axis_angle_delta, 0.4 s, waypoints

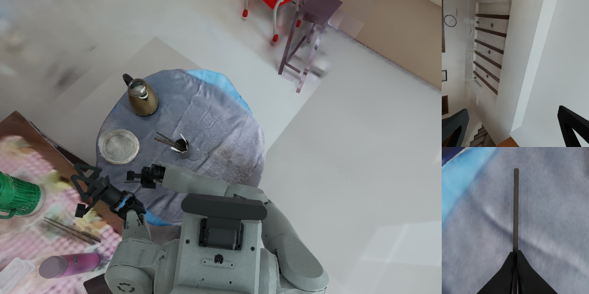R 337 402 56, -6 53 -85, 99 13 1, 4. L 232 436 619, 37 66 66, -52 -44 73, 89. Camera 70 9 1403, 34 2 -94, 10 -100 2

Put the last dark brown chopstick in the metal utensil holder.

right position: 5.5 -3.3 11.5; rotation: 0.88 -0.18 -0.43 24.2; gripper: 0.0
left position: 0.0 0.0 0.0; rotation: 0.86 -0.42 0.29 0.1
